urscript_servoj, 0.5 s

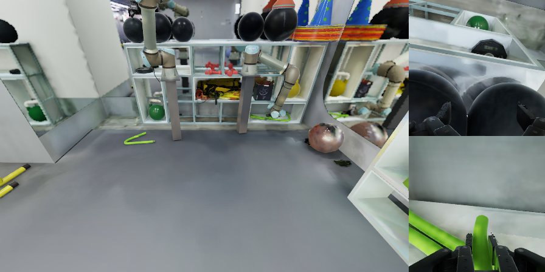R joints 336 22 80 -159 -37 52, 192 -789 56, 87 -4 -50, -4 -100 0, 24. L joints 109 -115 106 -110 -100 18, 373 590 1046, 49 0 -87, 1 100 1, 88. Camera -1538 341 971, 83 -15 -54, -18 -98 -1
servoj([5.8592, 0.3840, 1.3905, -2.7744, -0.6486, 0.9001]) # right
rq_move(186) # right
servoj([1.9023, -1.9990, 1.8511, -1.9239, -1.7376, 0.3149]) # left
rq_move(0) # left

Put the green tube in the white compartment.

servoj([5.8651, 0.3994, 1.3686, -2.7740, -0.6456, 0.9084]) # right
rq_move(255) # right
